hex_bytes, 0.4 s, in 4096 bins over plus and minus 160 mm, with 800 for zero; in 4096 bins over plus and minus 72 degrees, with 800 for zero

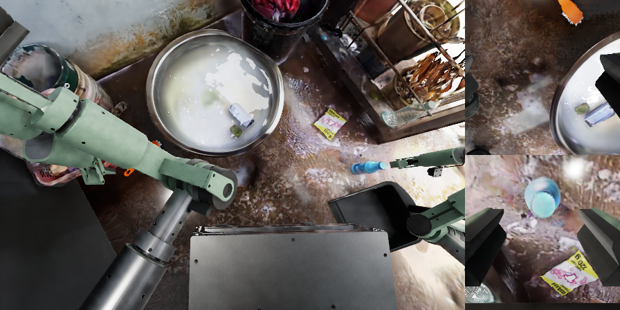R 658 655 90, 0 100 0, -99 0 -14, 52. L -252 495 85, 3 100 -2, -3 2 100, 75. Camera 896, 8 98 17, 100 -8 0

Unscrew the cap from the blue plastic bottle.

8008088F58017FB7FE4CC800800800800800800000
